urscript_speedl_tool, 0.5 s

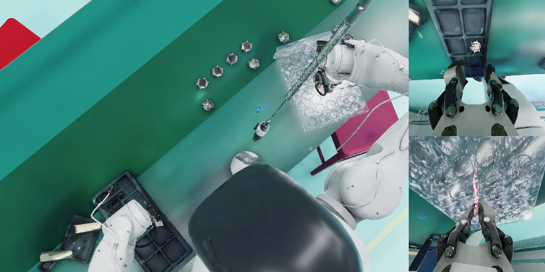R 407 1294 405, 0 100 1, 100 1 -6, 9. L -185 1204 -47, 0 100 1, 78 0 63, 42. Camera 1335, 0 98 17, 100 0 0

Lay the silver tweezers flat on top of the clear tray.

speedl(in_tool([-0.001, 0.001, 0.014, 0.00, 0.00, 0.00]), a=5) # right
rq_move(255) # right
speedl(in_tool([0.000, 0.000, 0.000, 0.00, 0.00, 0.00]), a=5) # left
rq_move(168) # left
